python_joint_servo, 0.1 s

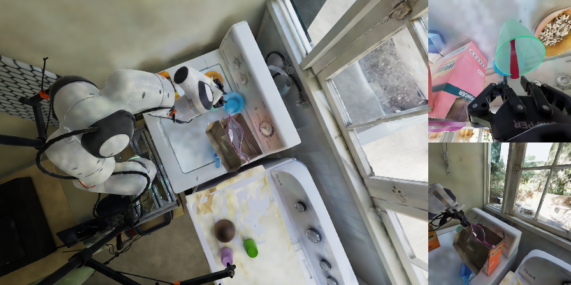R joints 61 21 -42 -137 -62 171 105, 527 177 151, 47 -19 -86, 38 93 0, 40. Camera 358 -79 1171, 3 7 -100, 92 -40 0
arm.servo_j([1.066, 0.375, -0.740, -2.392, -1.078, 2.991, 1.831])
arm.gripper.move(0.040)

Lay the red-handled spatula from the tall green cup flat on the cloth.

arm.servo_j([1.066, 0.368, -0.737, -2.395, -1.080, 2.988, 1.831])
